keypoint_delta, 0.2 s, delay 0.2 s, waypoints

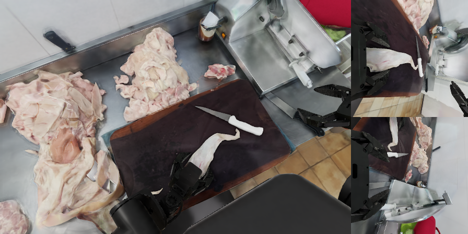R 412 622 299, -57 58 58, 70 -2 71, 95. L 91 772 121, 47 61 63, 80 1 -60, 80. Camera 807, 0 94 35, 100 0 0

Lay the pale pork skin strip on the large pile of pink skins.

L500502502498499501505502496
